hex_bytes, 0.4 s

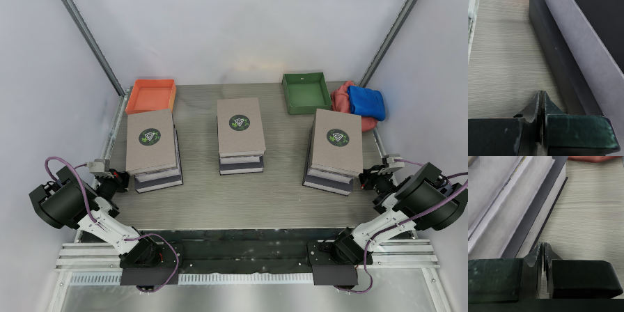R 465 820 407, -19 27 94, 98 16 15, 0. L -427 827 407, 17 24 96, 97 -19 -12, 0. Camera 853, -1 87 50, 100 2 0

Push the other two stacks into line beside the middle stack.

800800800800800800FF47FB8018028038007F6FFF
